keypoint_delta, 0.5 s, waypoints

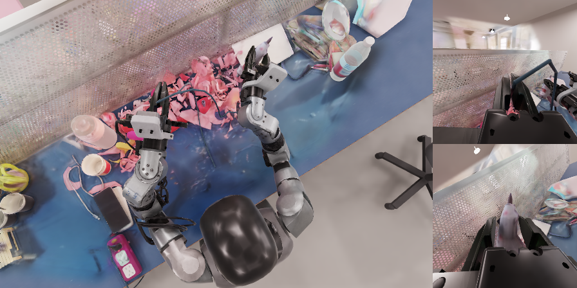R 111 592 377, 15 -1 99, 83 54 -12, 37. L -112 488 232, 13 -19 97, 99 0 -13, 3. Camera 952, 0 98 22, 100 0 0

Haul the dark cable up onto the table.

R536602523621628449553578437 L513627509504589500514589500
